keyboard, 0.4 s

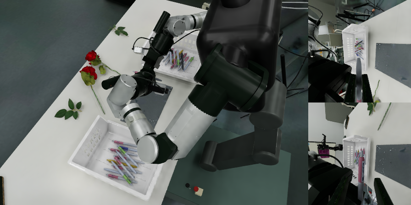R -36 772 666, -49 58 -65, 22 81 54, 47. L -10 772 639, 46 53 71, -21 85 -49, 10. Camera 1007, 0 84 55, 100 0 0

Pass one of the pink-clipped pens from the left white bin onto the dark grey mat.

R> x4 L> s1 x10
